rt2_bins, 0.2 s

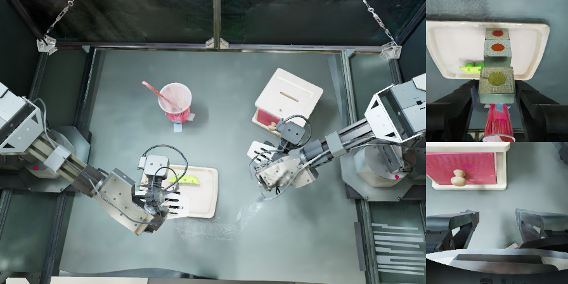R 19 -193 74, 58 -32 -75, -49 -87 -2, 45. L -129 119 123, 42 -2 -91, 4 100 0, 37. Camera -317 -21 955, 38 2 -92, 3 -100 -1

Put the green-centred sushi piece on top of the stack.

0 128 128 128 128 128 128 63 128 128 125 128 128 128 255
